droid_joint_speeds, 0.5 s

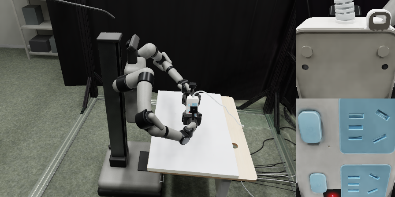R joints -27 68 -59 -103 54 -37 -59, 402 -81 130, 0 100 0, 100 0 -1, 69. L joints -32 52 -60 -115 44 -16 -38, 402 -75 182, -1 -100 0, -100 1 1, 69. Torso joints 440. Base. Camera 220 -1313 1066, -6 82 -56, 100 7 0

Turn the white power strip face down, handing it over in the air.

[-0.01, 0.00, 0.01, -0.01, 0.00, 0.00, 0.00, 0.00, 0.01, 0.00, 0.00, 0.02, -0.01, 0.02, 0.00, 0.45, 0.000, 0.000, 0.000, 0.000]
